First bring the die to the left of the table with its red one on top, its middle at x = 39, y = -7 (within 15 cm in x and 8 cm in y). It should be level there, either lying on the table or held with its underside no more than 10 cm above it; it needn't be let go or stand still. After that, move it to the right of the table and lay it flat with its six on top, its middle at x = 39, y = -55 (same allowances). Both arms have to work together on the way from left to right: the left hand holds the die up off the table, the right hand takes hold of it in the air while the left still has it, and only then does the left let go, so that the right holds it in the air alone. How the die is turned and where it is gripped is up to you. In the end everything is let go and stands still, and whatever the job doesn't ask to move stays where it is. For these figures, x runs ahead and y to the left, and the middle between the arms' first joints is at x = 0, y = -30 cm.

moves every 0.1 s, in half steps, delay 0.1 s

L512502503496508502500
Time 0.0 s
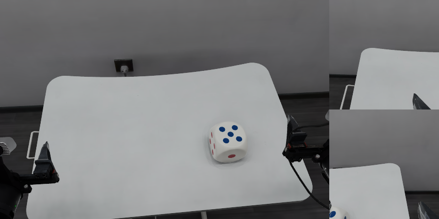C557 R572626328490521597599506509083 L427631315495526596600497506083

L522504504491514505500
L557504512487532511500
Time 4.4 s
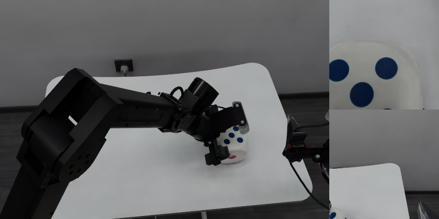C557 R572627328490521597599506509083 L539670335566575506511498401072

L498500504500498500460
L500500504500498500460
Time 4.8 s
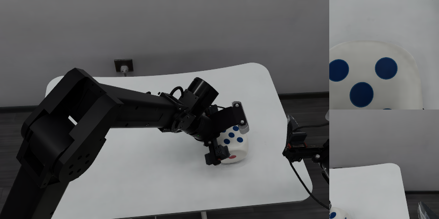C557 R572627328490521597599506509083 L539670335566575506511498401072

L491480505493482491490
L464460514480462478490
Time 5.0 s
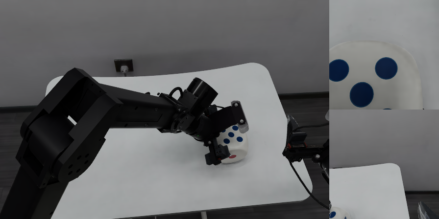C557 R572627328490521597599506509083 L538670335567574507516495401072

L443442528472446465490
L417434543467438454490
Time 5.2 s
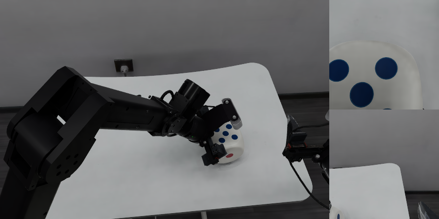C557 R572627328490521597599506509083 L532666336571570512532484407072

L400436549465436450490
L388446548464442448490
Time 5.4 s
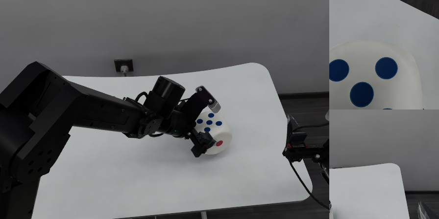C557 R572627328490521597599506509083 L521661341576561522548468418072

L384450548466448448490
L380456547469454448490
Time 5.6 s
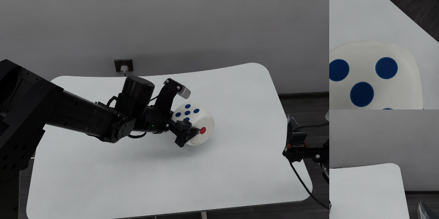C557 R572627328490521597599506509083 L512659344579554528555455430072

L380462547471460449490
L380468545473464449490
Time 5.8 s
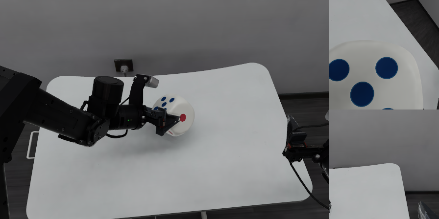C557 R572627328490521597599506509083 L496656350582543538557436449072

L379472543473468449490
L377480541473472449490
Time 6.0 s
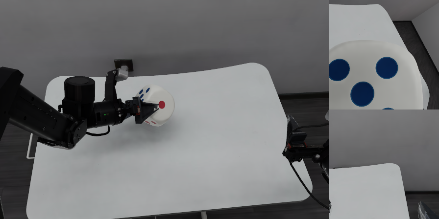C557 R572627328490521597599506509083 L484653355583533546551423462072

L377484541473474449490
L377486539472476447490
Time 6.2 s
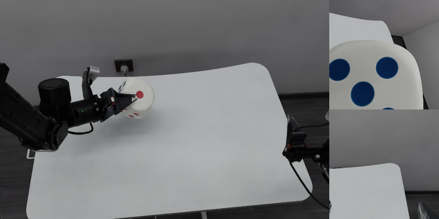C557 R572627328490521597599506509083 L471653360582524552541413475072

L379488539472478445490
L392488534472482447490
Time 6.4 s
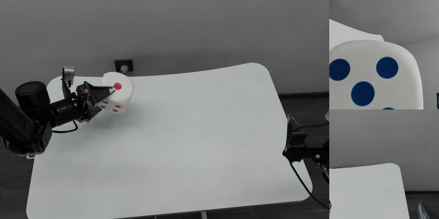C557 R572627328490521597599506509083 L458653364580514558527405487072

L404488530473484449490
L438488517480490462490
